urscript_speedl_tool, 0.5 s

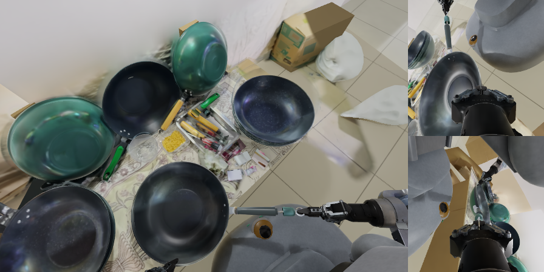R 297 613 30, -96 28 3, -26 -92 29, 4. L -79 673 -105, 49 75 45, -5 54 -84, 3. Camera 746, 1 91 42, 100 -1 0

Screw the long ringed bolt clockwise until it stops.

speedl(in_tool([0.001, 0.001, 0.024, 0.01, 0.00, -0.09]), a=5) # right
rq_move(255) # right
speedl(in_tool([0.000, 0.000, 0.000, 0.00, 0.00, 0.00]), a=5) # left
rq_move(255) # left
